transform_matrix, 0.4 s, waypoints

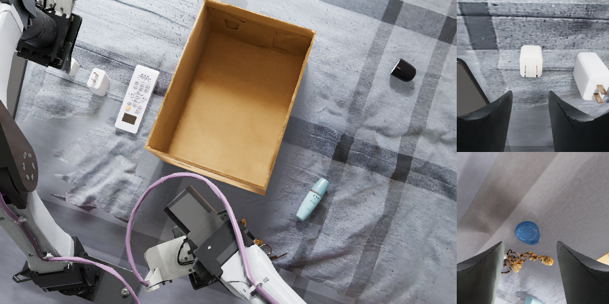R 140 23 39, -10 17 -98, 77 64 3, 57. L 352 429 73, 17 -2 -99, 0 -100 2, 40. Camera 140 13 965, 17 6 -98, 33 -94 0
right matrix: -0.630 0.770 -0.105 0.140 0.752 0.638 0.169 0.023 0.197 0.027 -0.980 0.039; gripper: 0.057
left matrix: 0.985 0.001 0.170 0.352 0.005 -1.000 -0.022 0.429 0.170 0.022 -0.985 0.073; gripper: 0.040

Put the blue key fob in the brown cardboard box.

right matrix: -0.630 0.767 -0.123 0.137 0.754 0.641 0.140 0.021 0.186 -0.005 -0.983 0.025; gripper: 0.058
left matrix: 0.935 -0.003 0.356 0.310 0.000 -1.000 -0.009 0.431 0.356 0.008 -0.934 0.150
